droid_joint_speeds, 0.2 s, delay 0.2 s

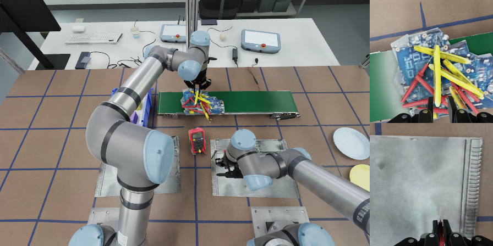R joints 105 -95 139 -134 -90 195, 301 -152 63, 0 0 -100, 0 100 0, 10. L joints -110 -130 -59 -81 90 -10, 671 -17 177, 0 0 -100, -17 -99 0, 22. Camera 48 39 930, 50 1 -87, -1 -100 -1

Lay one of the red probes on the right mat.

[0.00, 0.11, 0.05, -0.16, 0.00, 0.00, 0.99, 0.00, -0.04, -0.21, 0.25, 0.00, 0.00, 0.75]
